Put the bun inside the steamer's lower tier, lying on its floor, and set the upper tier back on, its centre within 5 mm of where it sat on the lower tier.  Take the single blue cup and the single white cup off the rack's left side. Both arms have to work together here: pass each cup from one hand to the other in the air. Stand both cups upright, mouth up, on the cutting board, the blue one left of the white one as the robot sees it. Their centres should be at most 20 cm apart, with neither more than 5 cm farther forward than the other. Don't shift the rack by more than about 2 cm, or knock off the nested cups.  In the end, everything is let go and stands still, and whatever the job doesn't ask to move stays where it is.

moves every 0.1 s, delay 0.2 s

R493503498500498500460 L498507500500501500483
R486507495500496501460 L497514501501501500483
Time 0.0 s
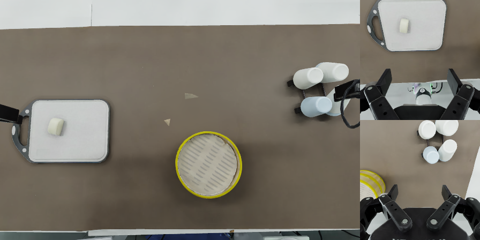C584 R602643277502600495600498500089e604585162 L392635264504599489600496499088e399584154

R474513491500492502460 L493527502502502500484
R464517487500489502469 L490537502502504501500
R462517485501488503485 L489538500502504501500
R460516482501487504494 L487540498503505501500
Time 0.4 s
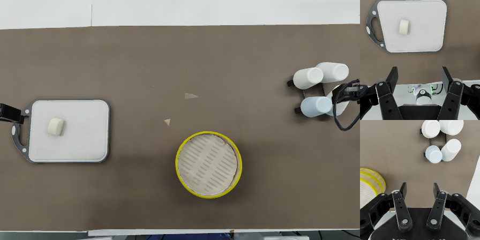C584 R598646277502600494600498504053e603585161 L391640265503599490600496499071e399584154

R460515480502486505500 L486539497503505501500
R459515479502486505500 L485540496504505502500
R471510483502490504500 L488527494503504502500
R470511482502490504500 L488526493503504502500
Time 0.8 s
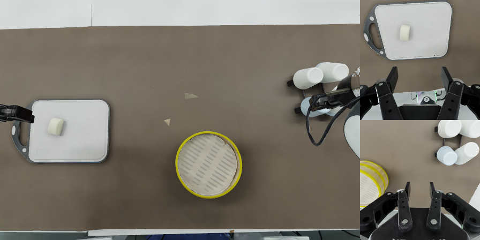C584 R586652273501600493599500516042e602585159 L389653267503599491600496495071e399584154

R467512482502489505500 L487527494504505502500
R461515481501487506500 L485533495504505502500
R470511484501490505500 L488525493503504502500
R469512484501490504500 L488526493503504502500
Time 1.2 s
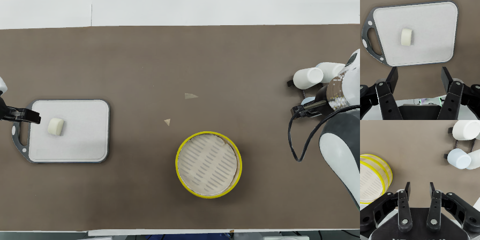C584 R576656269500600493596502526042e601584156 L387663267503600492600496492071e399584154

R467512484502489505500 L487528495504505503500
R462515482502487505500 L485534496504505503500
R471510485501490505500 L488526495503504502500
R470511484501490504500 L487528496503504502500
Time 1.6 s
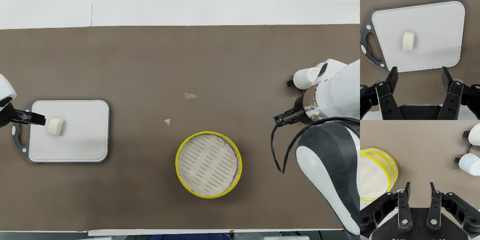C584 R566661266499600493593504536042e599584155 L384673267502600494599497489071e399584154

R468512484501489505500 L487530498503505502500
R462515482501487505500 L485536500503505502500
R471511485501490505500 L487528500502504502500
R471515485501489505500 L487530501502504502500
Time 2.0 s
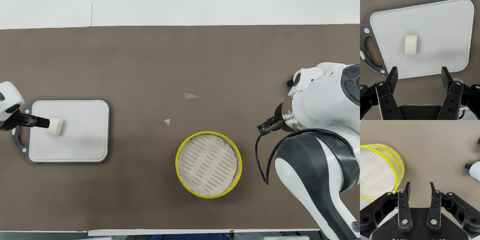C584 R557666262497600492589506546042e598584155 L382682266502600497599498486071e398584154

R471519486501488505500 L487531503503504502500
R468523486501487506500 L487535503503505502500
R475518489501490505500 L489527502502504502500
R479520491500490504500 L491520501502503502500
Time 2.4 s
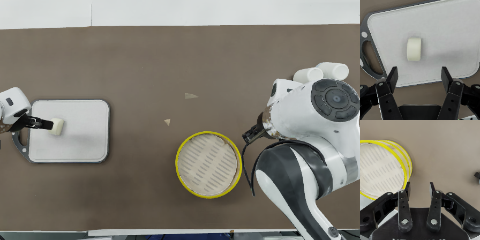C584 R548671258496600492583508555042e597584154 L379691267501600498599499483071e398585156

R483521494500491504500 L492513502502502502500
R484523495500491505500 L492509502502502501500
R485522496500492505500 L492508501501502501500
R486520497500493504500 L492507501
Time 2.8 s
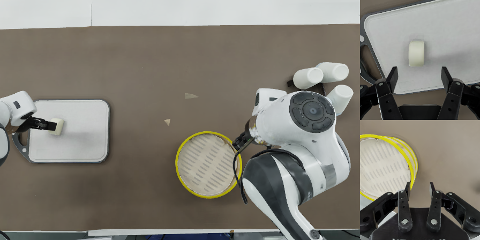C584 R542677255495600492577509563042e596584154 L378698267500600499598500481071e398585158

R488514498500495504500 L494506502
R489511499500495504500 L495505503
R491510500500496504500 L495503502
R491510500500496504500 L495502502
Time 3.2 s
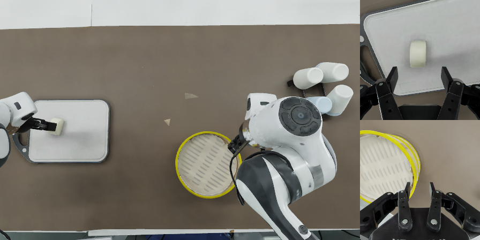C584 R540682254494599491573510568042e596584155 L377699266500600499598500481071e397586159

R491511500500496503500 L495502502
R491512499500496503500 L495501502
R491510500500497503500 L496502501
R493507500500497503500 L497501501
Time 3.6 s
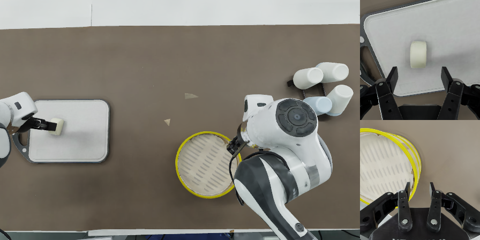C584 R539685253494599491571511570042e595584156 L377700267500600500598500480071e397586159

R494504501500498503500
R494502501500499503500
R494502502500499503500
R494502502500499503500
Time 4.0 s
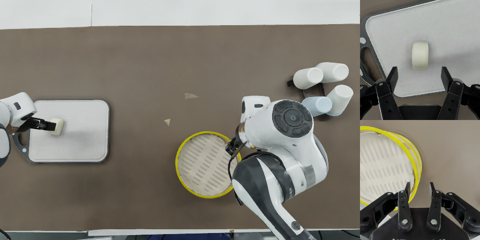C584 R539686253494599491570511571042e595585156 L376700267500600500598500480071e397586160

R495502501
R497502501
hold
hold
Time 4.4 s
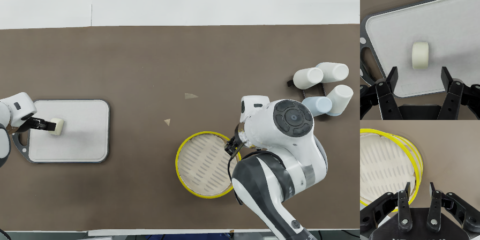C584 R538687253492599491569512572042e595585157 L376700267500600500598500480071e397586160

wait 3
R500504500 L501506500
R500508499 L501511500
R499519498 L501525500
R498529497 L502536499
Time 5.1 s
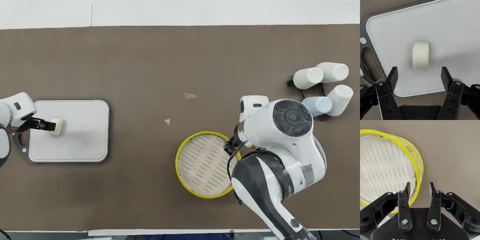C584 R537687253491599491569513572042e595585157 L376701267499600500598501479071e397586160

R498533496 L502542499
R498533496 L503543499
R499524497 L504533500
R499516498 L504522500
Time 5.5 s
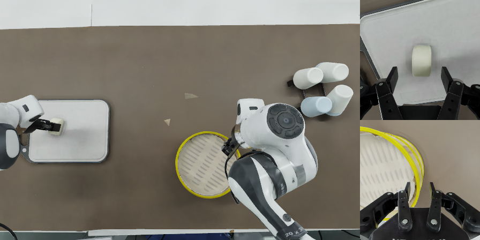C584 R536695252491599491568513572042e594585159 L375710267499600500598501479071e397587164

R500507499 L505510500
L506503500
L506499500
L506499500
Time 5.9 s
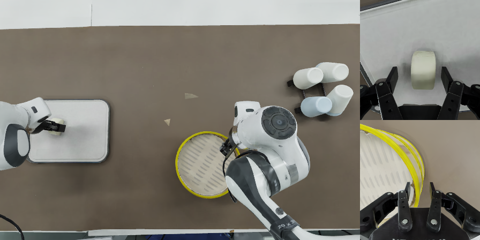C584 R536700252491599490569513572042e594586161 L375717267498600499598502479071e397589168

R500499499500500500460 L506499500501499498460
R500499499500500500460 L506499500501499498460
R500500499500500500460 L506499500501499498460
R500500499500500500473 L506499499500499498460
